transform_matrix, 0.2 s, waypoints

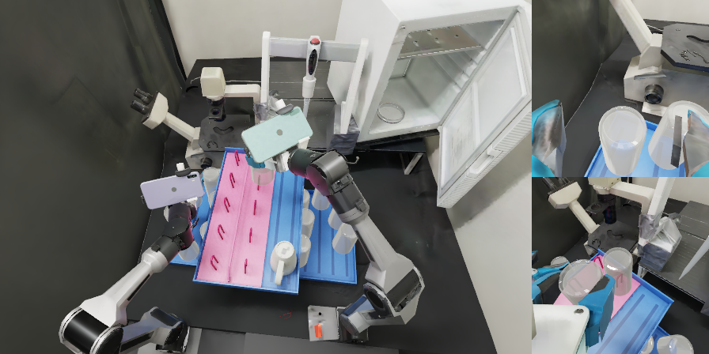R 378 -19 361, 70 38 -61, 48 -88 0, 56. L 431 248 174, 88 21 -42, 24 -97 0, 90. Camera -124 -20 993, 56 -1 -83, -4 -100 -1
right matrix: 0.535 0.478 0.697 0.378 0.290 -0.878 0.380 -0.019 0.794 -0.002 -0.608 0.361; gripper: 0.056
left matrix: 0.405 0.235 0.884 0.431 0.100 -0.972 0.213 0.248 0.909 0.003 -0.417 0.174; gripper: 0.090

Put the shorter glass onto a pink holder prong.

right matrix: 0.496 0.485 0.720 0.378 0.275 -0.874 0.400 -0.014 0.824 -0.001 -0.567 0.382; gripper: 0.015
left matrix: 0.405 0.236 0.883 0.431 0.101 -0.972 0.214 0.248 0.909 0.002 -0.417 0.174; gripper: 0.091
